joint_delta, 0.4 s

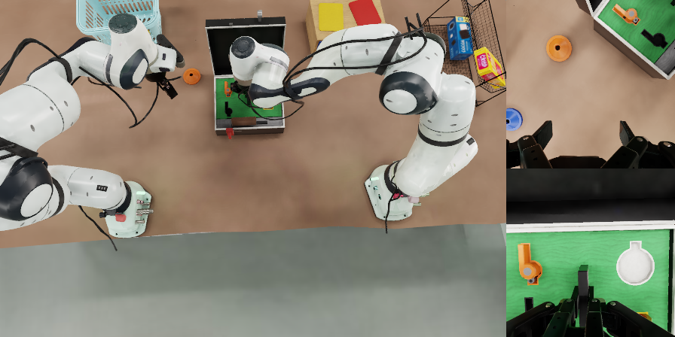R joints 31 32 28 -103 -25 131 74, 372 13 104, 6 -1 -100, -4 -100 1, 13. L joints -12 -19 -20 -147 -8 129 27, 362 310 217, 0 0 -100, -79 -61 0, 89. Camera -156 16 1217, 20 0 -98, -6 -100 -1

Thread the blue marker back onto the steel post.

R500492496474489535512487
